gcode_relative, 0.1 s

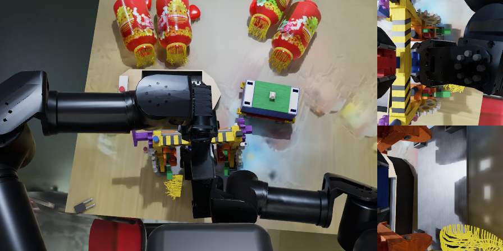R 353 -3 113, 67 4 -74, -6 100 0, 50. L 355 -3 254, -1 0 -100, -6 100 0, 34. Camera 155 20 1162, 24 0 -97, 0 -100 0

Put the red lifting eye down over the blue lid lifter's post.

T1 G91 G1 X0.0 Y0.0 Z0.0 A0.0 B0.0 C0.0 S7.5
T2 G91 G1 X-0.2 Y0.0 Z-0.9 A0.0 B0.0 C0.0 S0.0
